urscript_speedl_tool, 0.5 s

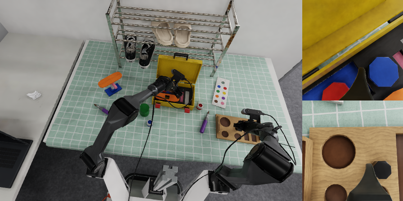R 515 846 339, 9 89 45, 99 -2 -16, 41. L 173 853 578, 41 82 40, 70 0 -71, 61. Camera 910, 2 87 50, 100 -3 0

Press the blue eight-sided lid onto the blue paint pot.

speedl(in_tool([0.000, 0.000, 0.000, 0.00, 0.00, 0.00]), a=5) # right
rq_move(148) # right
speedl(in_tool([-0.010, 0.001, 0.025, 0.02, 0.00, 0.00]), a=5) # left
rq_move(101) # left
